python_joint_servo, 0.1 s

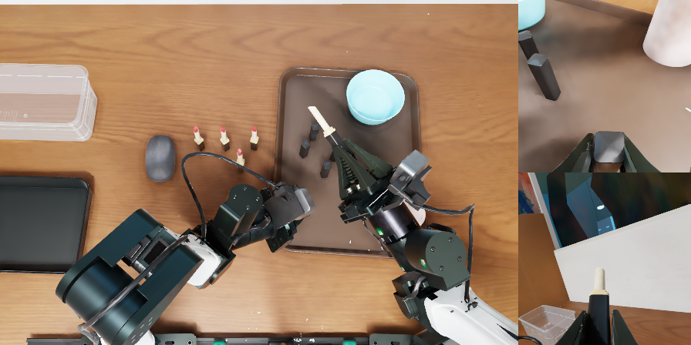R joints 27 65 10 74 -10 22, 281 -79 286, 76 57 29, 64 -70 -30, 14. L joints -41 104 24 51 24 11, 256 -46 59, 37 -81 -45, -91 -42 1, 14. Camera 26 42 908, 34 0 -94, 0 -100 0
right.servo_j([0.475, 1.137, 0.167, 1.283, -0.180, 0.377])
right.gripper.move(0.014)
left.servo_j([-0.712, 1.807, 0.412, 0.887, 0.412, 0.190])
left.gripper.move(0.014)

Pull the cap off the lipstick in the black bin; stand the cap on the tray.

right.gripper.move(0.000)
left.servo_j([-0.730, 1.826, 0.373, 0.910, 0.376, 0.185])
left.gripper.move(0.000)
